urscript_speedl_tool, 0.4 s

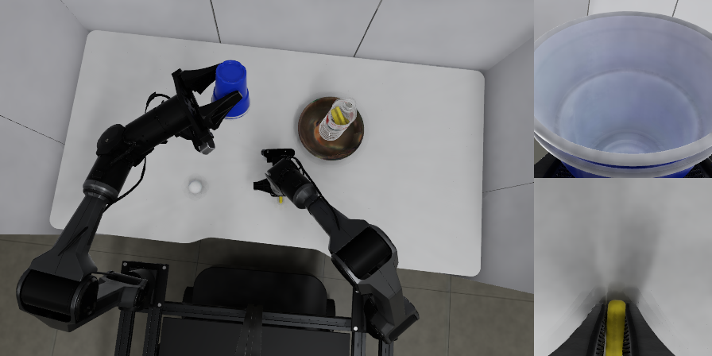R 40 1004 129, 1 100 -1, 100 -1 4, 9. L -67 584 254, 86 -23 45, -41 21 89, 55. Camera 1017, 0 99 16, 100 0 0

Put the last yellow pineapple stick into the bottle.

speedl(in_tool([0.104, 0.075, -0.196, 0.22, 0.44, -0.10]), a=5) # right
rq_move(249) # right
speedl(in_tool([0.000, 0.000, 0.000, 0.00, 0.00, 0.00]), a=5) # left
rq_move(117) # left
